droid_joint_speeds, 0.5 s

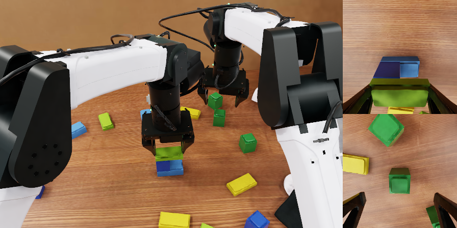R joints 8 139 128 -71 3 22, 500 -190 78, 13 -3 -99, -26 -97 0, 72. L joints -40 133 116 -72 0 -40, 350 -40 72, 0 -1 -100, 1 -100 1, 61. Camera -56 -36 543, 75 -3 -66, -6 -100 -3

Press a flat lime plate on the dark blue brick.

[0.00, 0.00, 0.00, 0.00, 0.00, 0.00, 0.22, 0.00, 0.01, 0.01, 0.00, 0.00, 0.00, 0.46]
